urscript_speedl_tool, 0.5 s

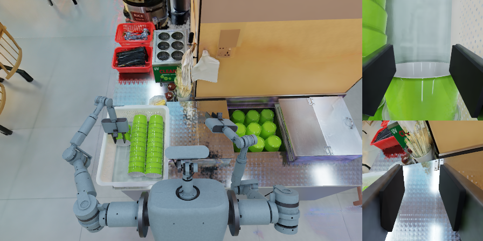R 141 1095 639, -36 50 79, 91 39 16, 36. L -438 1312 576, 1 92 -39, -100 0 -3, 54. Camera 1427, -2 88 48, 100 2 0

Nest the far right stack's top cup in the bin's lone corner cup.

speedl(in_tool([0.000, 0.000, 0.000, 0.00, 0.00, 0.00]), a=5) # right
rq_move(151) # right
speedl(in_tool([-0.066, 0.001, -0.030, 0.00, 0.00, 0.00]), a=5) # left
rq_move(97) # left
